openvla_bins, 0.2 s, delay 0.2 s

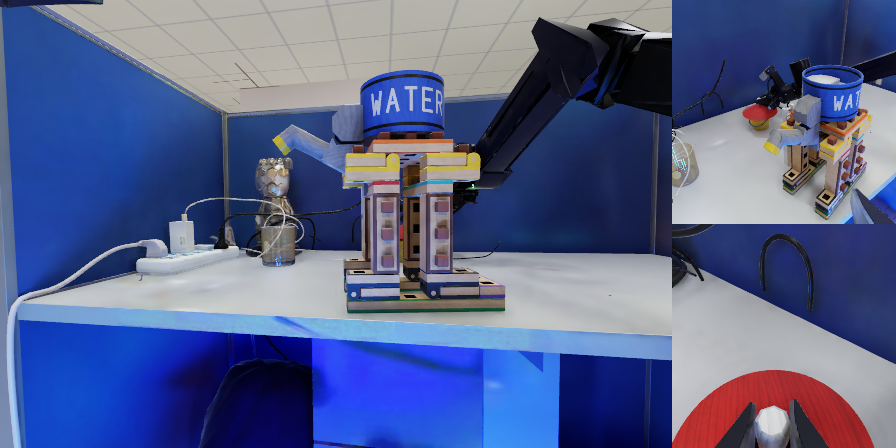R 173 -12 754, -43 31 85, 89 -4 46, 16. L -217 -227 276, 73 4 68, 68 4 -73, 86. Camera 124, -1 -100 -4

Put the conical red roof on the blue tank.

128 121 127 129 128 128 4 128 129 128 128 128 128 253
